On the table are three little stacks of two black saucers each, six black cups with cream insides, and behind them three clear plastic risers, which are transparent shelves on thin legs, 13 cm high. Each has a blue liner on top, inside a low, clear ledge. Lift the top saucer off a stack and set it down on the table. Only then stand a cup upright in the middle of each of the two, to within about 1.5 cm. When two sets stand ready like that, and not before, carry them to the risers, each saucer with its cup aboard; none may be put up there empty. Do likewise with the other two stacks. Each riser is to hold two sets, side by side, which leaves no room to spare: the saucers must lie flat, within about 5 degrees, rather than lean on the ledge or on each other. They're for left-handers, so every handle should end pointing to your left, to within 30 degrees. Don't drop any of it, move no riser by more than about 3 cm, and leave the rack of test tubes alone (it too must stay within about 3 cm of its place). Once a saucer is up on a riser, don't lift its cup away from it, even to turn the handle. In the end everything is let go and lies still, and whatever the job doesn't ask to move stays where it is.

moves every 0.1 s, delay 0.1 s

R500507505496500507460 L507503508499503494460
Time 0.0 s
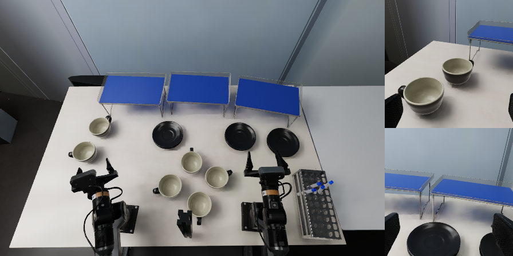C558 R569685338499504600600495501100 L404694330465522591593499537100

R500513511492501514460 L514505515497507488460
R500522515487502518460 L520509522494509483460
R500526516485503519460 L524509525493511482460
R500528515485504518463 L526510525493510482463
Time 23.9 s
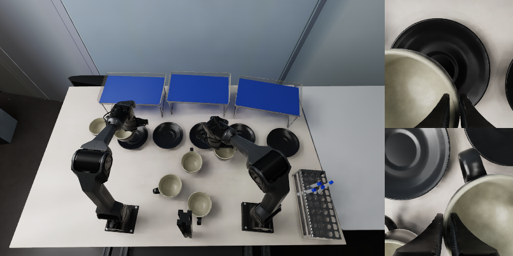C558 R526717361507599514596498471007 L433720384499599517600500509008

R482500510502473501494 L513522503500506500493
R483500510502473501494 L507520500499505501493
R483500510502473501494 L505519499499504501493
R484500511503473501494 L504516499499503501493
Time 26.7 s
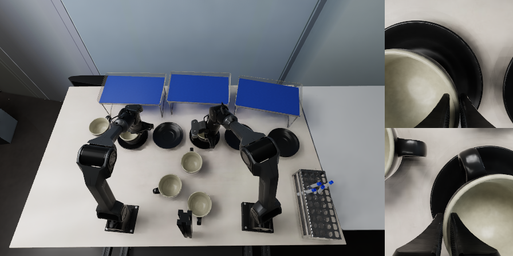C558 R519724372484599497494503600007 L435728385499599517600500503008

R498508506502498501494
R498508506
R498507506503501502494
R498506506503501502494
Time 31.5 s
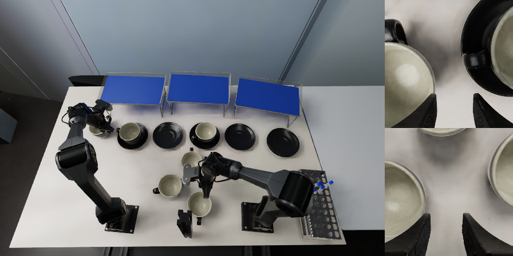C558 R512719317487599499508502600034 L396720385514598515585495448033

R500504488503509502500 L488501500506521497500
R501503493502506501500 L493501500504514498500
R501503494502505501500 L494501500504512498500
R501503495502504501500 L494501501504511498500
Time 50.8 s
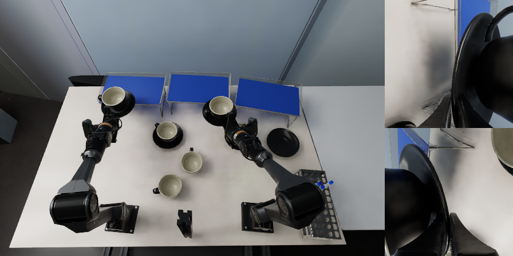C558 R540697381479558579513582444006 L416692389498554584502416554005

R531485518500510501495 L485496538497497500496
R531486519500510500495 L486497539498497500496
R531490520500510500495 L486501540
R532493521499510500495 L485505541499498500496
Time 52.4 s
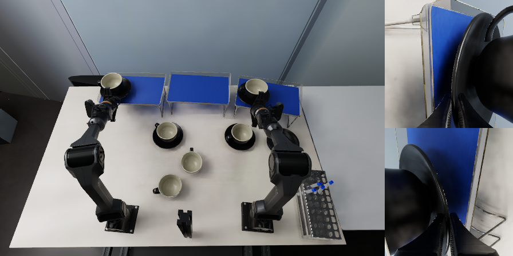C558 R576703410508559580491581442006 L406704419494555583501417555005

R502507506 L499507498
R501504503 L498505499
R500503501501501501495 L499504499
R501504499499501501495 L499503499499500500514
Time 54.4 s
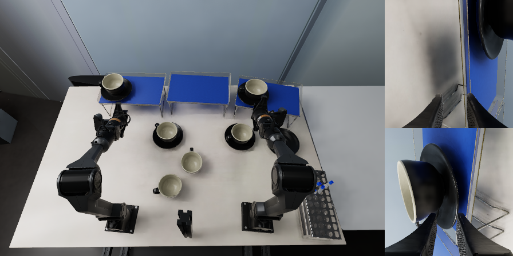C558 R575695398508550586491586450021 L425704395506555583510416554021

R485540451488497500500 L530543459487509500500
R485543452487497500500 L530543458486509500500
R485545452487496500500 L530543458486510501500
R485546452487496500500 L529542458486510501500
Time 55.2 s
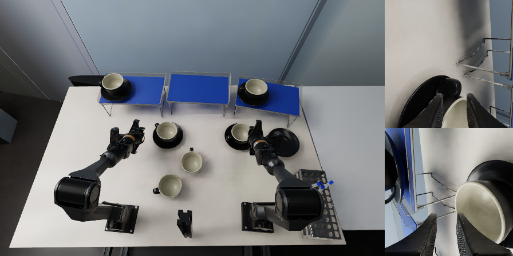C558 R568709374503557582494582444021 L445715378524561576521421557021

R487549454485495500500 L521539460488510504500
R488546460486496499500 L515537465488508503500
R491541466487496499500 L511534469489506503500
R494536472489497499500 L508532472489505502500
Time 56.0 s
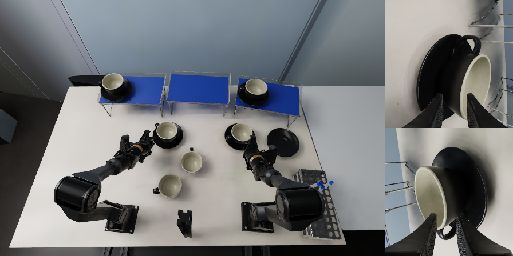C558 R564720363498560580500580440021 L456720370535560572528420553021

R498538480487498499500 L503538478488504505500
R499536484487499499500 L501538482488503505500
R498534485487499499500 L500537484488502505500
R499532485488499499500 L499535485488501505500
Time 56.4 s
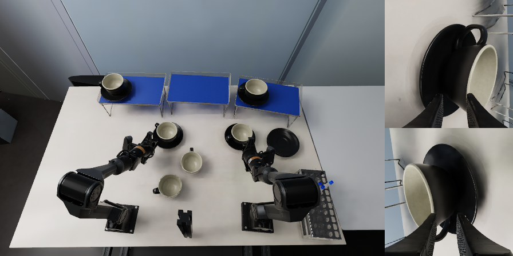C558 R564724364498562579501579438021 L458724370537561570529421553021

R499530487488499499500 L498534486489501505500
R499528489489499499500 L498532487489501505500
R499528489489499499500 L498531489490500505500
R499526487489499500500 L497530488490500505500
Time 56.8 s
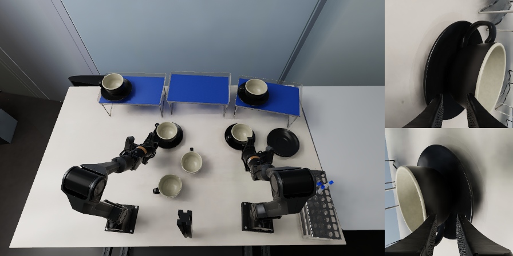C558 R564727365498562578501578438021 L460726370538561569530421554021

R498524485489499500500 L496528486490500505500
R498522484489499500500 L496527484489500505500
R499522483489500499500 L495526484489500504500
R500523482489500499500 L495526484489500504500
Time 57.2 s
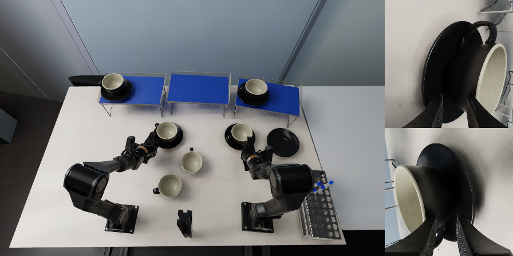C558 R563727366498562578501578438021 L460727371537561570530421553021

R499523482489499499500 L495527483489500505500
R500520483490499500500 L495523484490500504500
R500515486492500500500 L496517487493501503500
R499509491495500500500 L497510492496500502500
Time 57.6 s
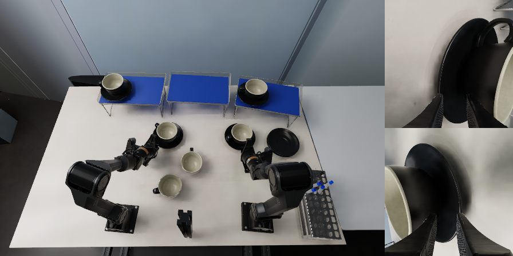C558 R563732363498568574502574432021 L459732368535567565532426559021

R500504495 L498504496
hold
hold
hold
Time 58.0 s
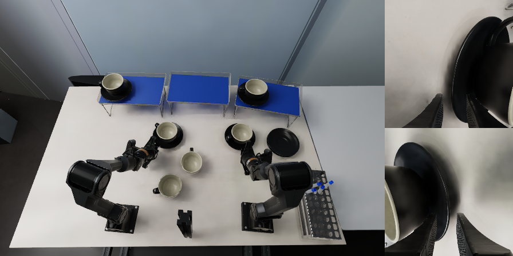C558 R563733362498569572502572431021 L459733367535569564533427560021

hold
R499504505 L503504505
R499509510 L506509509
R499509515 L508510513
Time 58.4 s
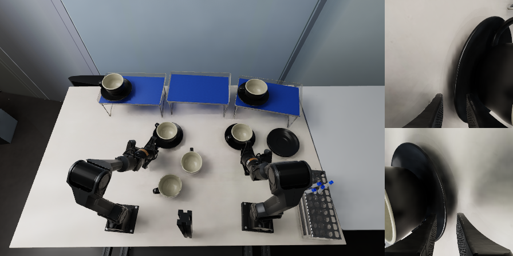C558 R564735361498571570502570429021 L459736366534570562534429562021

R499505519504499500500 L509506517
R499502519504499500500 L509502516503500498500
R499501517504500500500 L508500515503500498500
R499499514503500500500 L507499512
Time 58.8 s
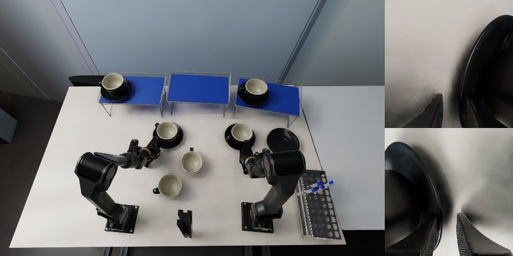C558 R563738365499571570502571429021 L461739370534570562534429562021

R499498512503500500500 L506498510
R499497509503499500479 L505497508502500499479
R499496508503500501479 L504496507502500499479
R499498504502500500492 L502498505501500499492
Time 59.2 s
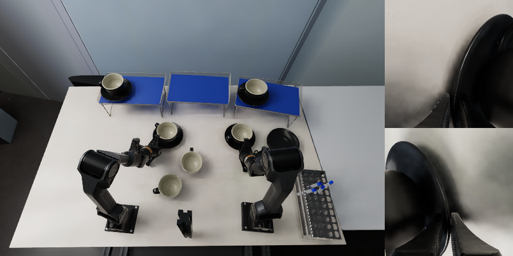C558 R563738367498569572502572431007 L462739372535569563533428561007

R499500502500500501494 L501499503501500499494
R499500502500500501494 L501499503501500499494
R499500502500500500494 L501499503501500499494
R499484503505500500494 L501482504505499497494
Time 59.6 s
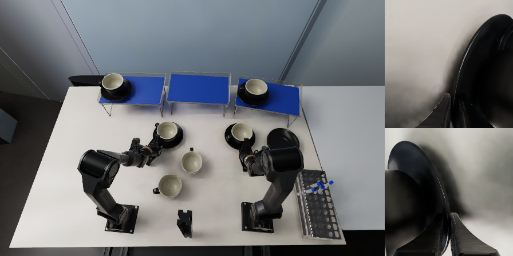C558 R563738367498569572502572431007 L462739372535569563533428561007

R499467505510499501494 L501466505509499495494
R500454504514499500494 L501452504512499493494
R501450502514500500500 L502442505515499491494
R501457507514500500500 L503452507514499493494
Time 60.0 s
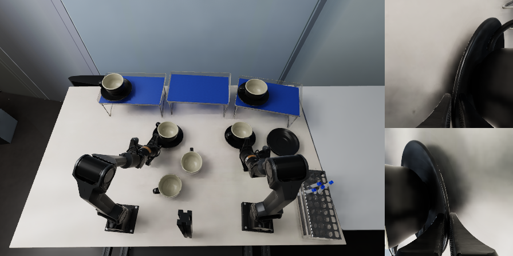C558 R563732364497568573503574432005 L461733370536567565531426559006

R501462516515500500500 L505461512513500494494
R501468519515500500496 L506468514512500494495
R501472518513500500496 L505471514511499495495
R501472518513500500496 L506472513511499495495
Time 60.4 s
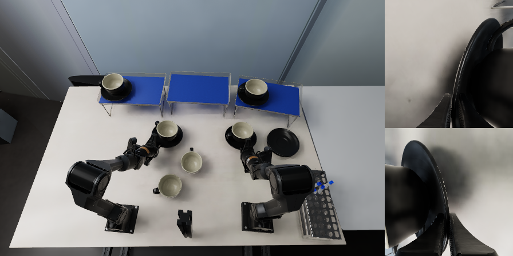C558 R563729364497566575503575434005 L461730369536565566530424558006

R501472519513501500496 L506472514511500495495
R501475517512500500496 L505475513510500495495
R501480515510500500496 L505481510508500496495
R500486510507500500496 L504487507505500497495
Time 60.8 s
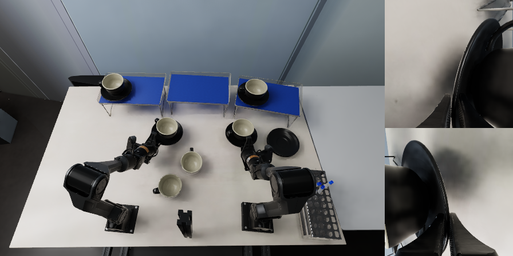C558 R563725367497560580503580440005 L462725372538559571528419552006

R500493505504500501496 L502493504
R500498502 L500498502
hold
hold
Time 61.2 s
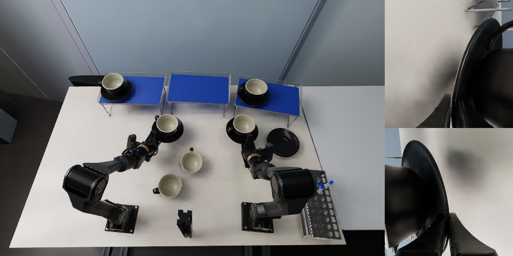C558 R563722368497557582502582443005 L462723373539557572526418551006

hold
hold
R500486490 L499483501
R501470480 L499465502500499500495
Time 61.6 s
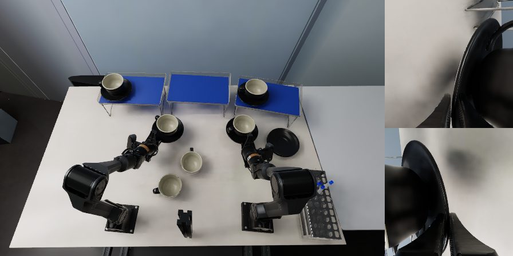C558 R563721368497557582502582443005 L462722373539557572527418550006

R503456474 L495450509500496500495
R506452471498502499496 L491445515499494500495
R511451476497504499496 L485450523499492500495
R515449482497506499496 L481457527498491500495
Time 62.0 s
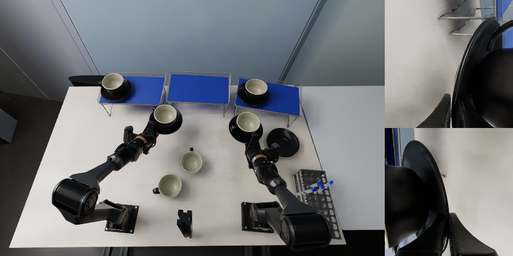C558 R565705361498555583501583445005 L461704379536555576523416549006

R519454493498508500496 L480469530497491500495
R522460501498509500496 L480477532497491500495
R520469505498508500496 L483486529497492499495
R522476512499508500496 L484493530497493499495
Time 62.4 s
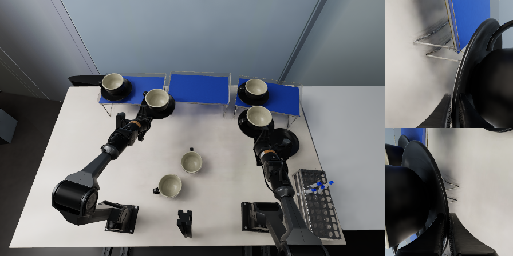C558 R572691361506556583496583444005 L454693390528554579517416551006

R525480518499508500496 L483496533497493500495
R525484520499508500496 L485497532497494500495
R526488524499508500496 L485498534498494500495
R527491527499508501496 L485499537498494499495
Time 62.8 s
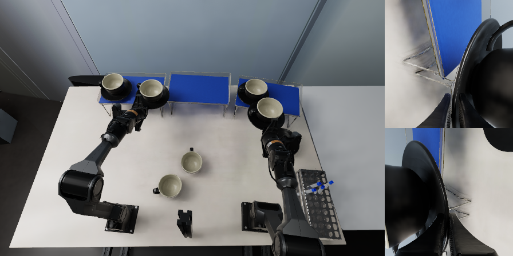C558 R579685367514556582490583445005 L448691401523555581513416553006

R527493527499507500496 L486501535498494499495
R528494530500506500496 L487505535498495499495
R529495532501506500496 L488508535499495499495
R527495532502505499496 L489510534499496500495
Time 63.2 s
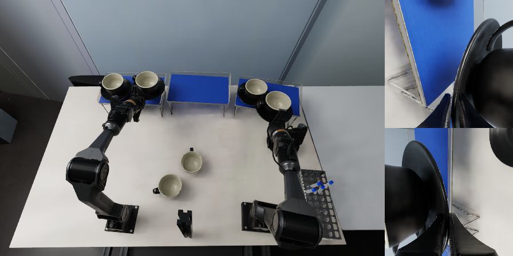C558 R589685376521558579485582444005 L444692413518555582509416554006

R527497533502505499496 L491514529499497500495
R527498534502504500496 L493517525499498500495
R527499533502504500496 L495517522500498500495
R526501534502503499496 L497515516
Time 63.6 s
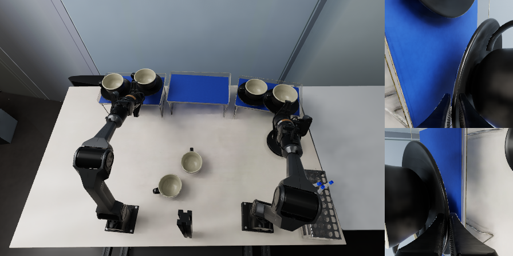C558 R597686387525558578482582445005 L441698422515556581508417556006

R525503535502503500496 L499512511
R524503534502503499496 L500509508
R524507533502503499496 L500507505
R522511533502502499496 L500506503501500499495
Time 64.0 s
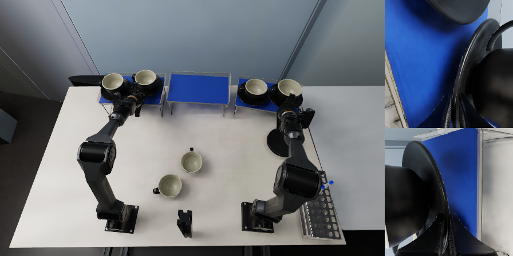C558 R605690398528558577480582446005 L440703425515556582507417556006

R520511530502502499496 L500505502
R517516527 L499505500
R515521525 L500505500
R511520518 L500506498
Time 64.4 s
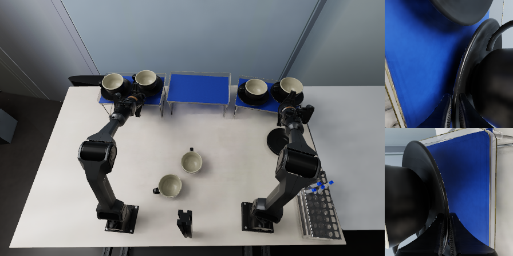C558 R611699407529558576479582446005 L440704425515555582507417555006

R507517512 L500508498499499499495
R503509506503500499496 L500506498
R501504504503500499496 L500504498
R500502501 L500504498498500500514
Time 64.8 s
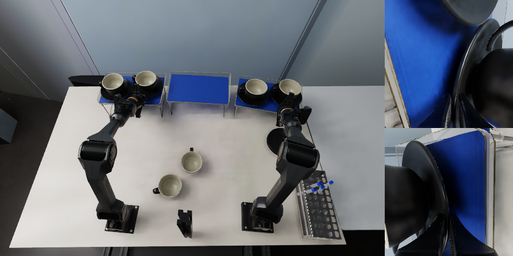C558 R612704410529556577479583448005 L440705425515555582505416555006

R500502500 L500504498498500501511
R500504498 L499503495498500501507
R499506497498500500496 L498508489495500501500
R499506497 L498507477494501502500
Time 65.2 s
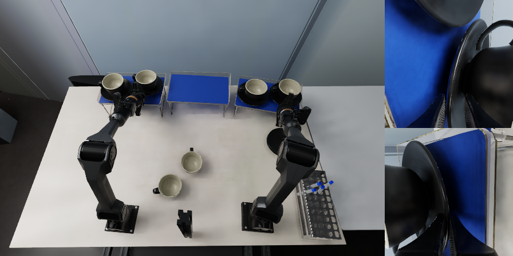C558 R612705411530555578480584449005 L440701426515551585504414551017

R499505497 L498507466492502503500
R499505498498501501514 L502511456490504506517
R499505497498501501513 L505517450488506507517
R499506497498501501509 L506528450485506508509
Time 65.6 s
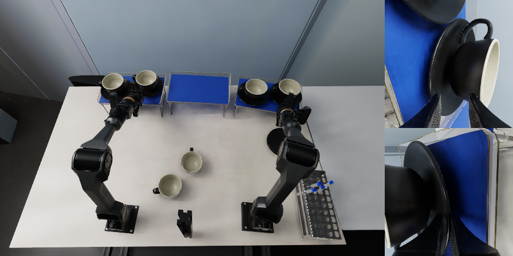C558 R613703411530553579481585451016 L440693417516548586508412547033

R497509493496500502500 L509534447484508510500
R496508492495500502500 L511536445483509511500
R495507490495500502500 L512536443483510512500
R495509491495500502500 L508535457485508510500
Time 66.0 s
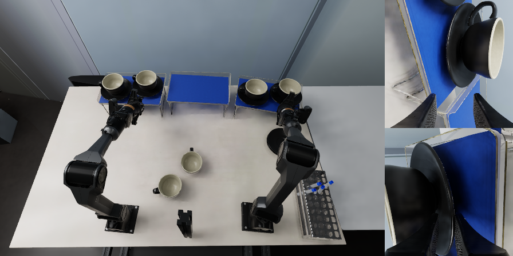C558 R613702411531552580481585452017 L444693404519553583518415550033

R493509485495500502500 L507535456485508510500
R491509479495500503500 L507535452485510511500
R489508475495500503500 L509536444485511512500
R491509480495500502500 L506534456486508510500
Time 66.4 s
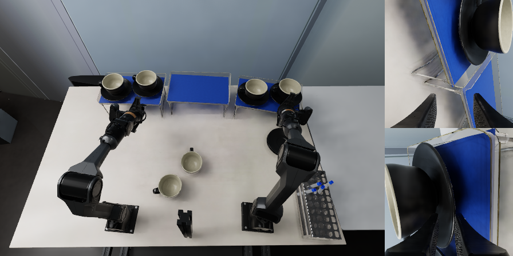C558 R612699408531551580480586453017 L447693393522557580529418550033

R490518474493501503500 L507534455486508510500
R489528466492501504500 L507534451486510511500
R487532459491502505500 L508535444486512513500
R490529468492501505500 L504534456487509511500
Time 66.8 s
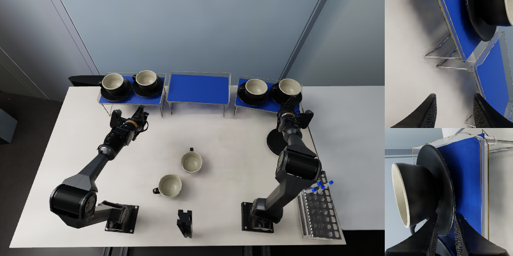C558 R610699400532551580480586453017 L451694382526559576539421548033

R490530466492502505500 L503534456487510511500
R489533461492503506500 L504533452488512513500
R487538455491503506500 L506534445489514514500
R487540452491503506500 L507535443489514513500
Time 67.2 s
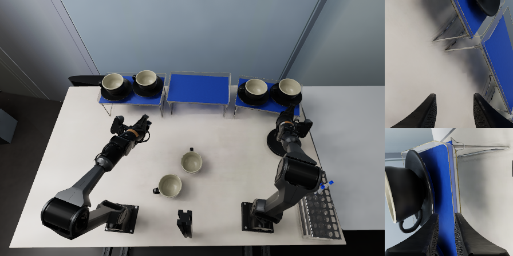C558 R608702391533553579477585453017 L455694371531561573550424542033

R487540452491504506500 L505534445490515514500
R487539452491504506500 L503534447491515514500
R487539452491503505500 L502533449492516514500
R487540451491504506500 L501533450492516515500
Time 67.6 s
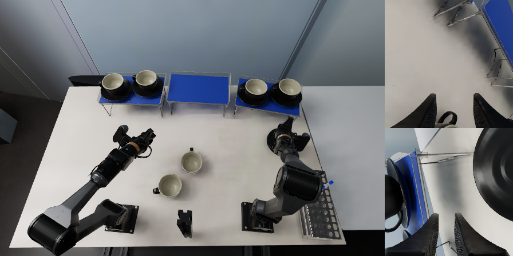C558 R605709378535555576472583452017 L459695357538562569561427531033

R487539453491504506500 L501533453493516515500
R487539454491504505500 L500533453493517516500
R487539453491505505500 L499534452495519517500
R488535459492505504500 L498533457496519519500
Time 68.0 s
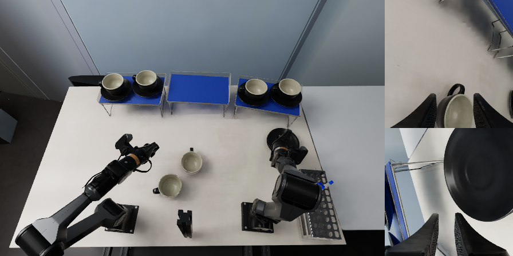C558 R603715366537557573469582452017 L464696345547562563570431516033

R490531465493504503500 L496533464496518521500
R490528472493502502500 L493532471496516523500
R490526475494501501500 L491531474497516524500
R490527476493501501500 L490531476497515524500
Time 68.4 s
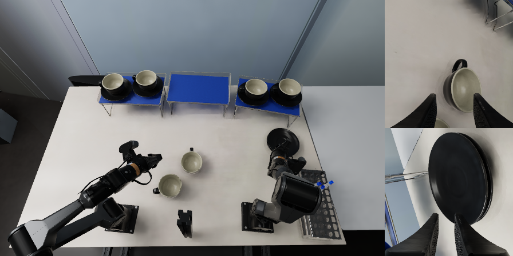C558 R603719359541556572468583454017 L466697337551565556580440498033

R490528476492501501500 L490530477498515524500
R491530478491501502500 L490529478499516525500
R492531480490501502500 L489528479500516525500
R493528483490501503500 L488526484498511521500
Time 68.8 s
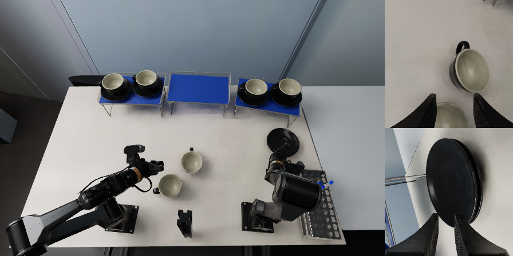C558 R603721356544554571469584456017 L468699331551570550586453479033

R494527487490500503500 L487525486499509519500
R495528488490500504500 L488524487499509519500
R495528489490500504500 L488524487499509520500
R495526492491499504500 L487525488499509521500
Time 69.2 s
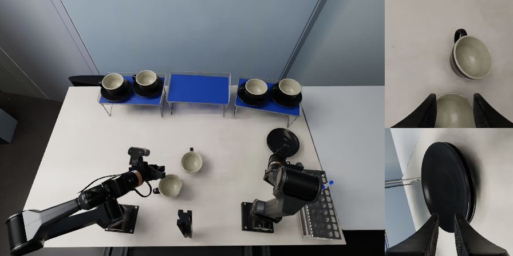C558 R603724356546555570469583454017 L469700328550573547586461468033

R495524494492499504500 L487525489500509521500
R496524495493499504500 L487525489500510522500
R496522493493499504500 L486524492500507520500
R495521491492499504500 L485523494498503517500
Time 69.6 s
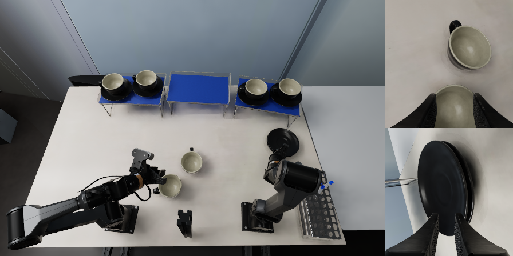C558 R604726358545555570470583454017 L470700325550575544585469457033

R494520489492500504500 L484523497497500515500
R494520488492500504500 L484523497497499514500
R494520487492500504500 L484523497497499514500
R494519487492500504500 L484523498497499514500
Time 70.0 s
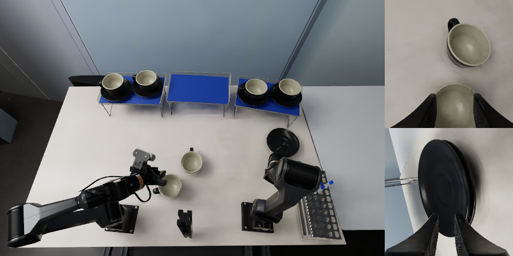C558 R604726358545555570470583454017 L470701325548576544585472455033

R494517488493500504500 L485520498497498512500
R495513490494500503500 L489515498498499509500
R496508493496500502500 L493509499499500505500
R498504496 L496504500
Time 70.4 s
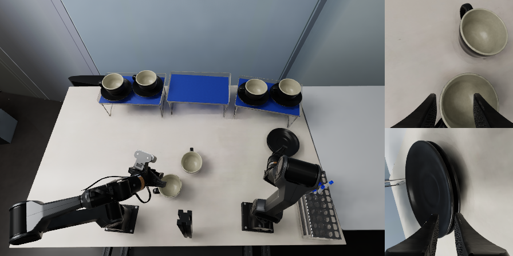C558 R603730355543560567467580449017 L467706324540581542588479457033

R499502499
hold
hold
hold
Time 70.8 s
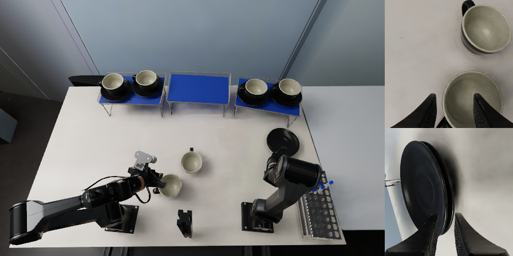C558 R602730355543561566467579448017 L466706324540582542587480456033

hold
hold
R503501503
R505502506
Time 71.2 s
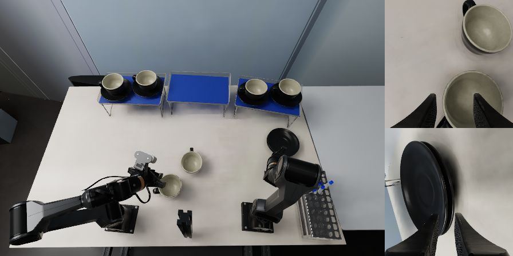C558 R602731355543562566467579448017 L466706324539582542588480456033

R506503510
R508502512
R509501512503500499500
R508501512503500499500
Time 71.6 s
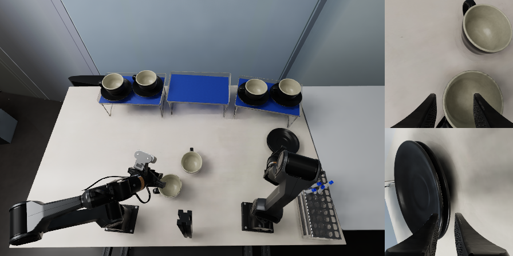C558 R604733357543563565467578446017 L466706324539582542588480456033

R507499511503500499500
R506498509503501500500
R506497507503501500500
R505497506
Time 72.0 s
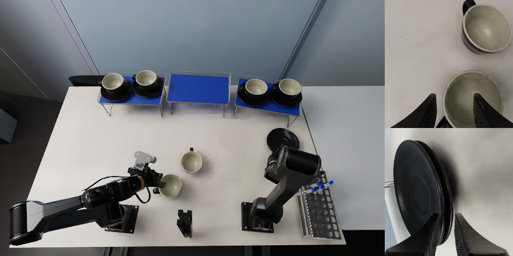C558 R605734358543563565467578447017 L466706324539582542588480456033

R504496506503500499483
R503496505503500499483
R503496504502500500495
R502497503
